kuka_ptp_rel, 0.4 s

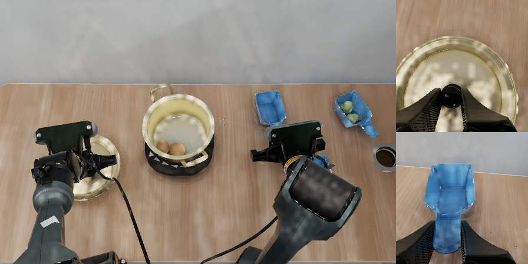R joints -35 101 -23 -56 -47 19, 336 -225 37, 83 18 -53, 20 -98 -3, 25. L joints 13 70 -29 1 29 4, 239 220 78, 46 9 -88, 20 -98 0, 22. Camera -120 -42 976, 44 1 -90, 1 -100 0

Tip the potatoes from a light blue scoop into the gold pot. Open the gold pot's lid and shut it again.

R: PTP_REL {A1 0.21, A2 -0.06, A3 -0.08, A4 0.20, A5 0.28, A6 -0.59}
R: GRIP(36.5)
L: GRIP(0.0)
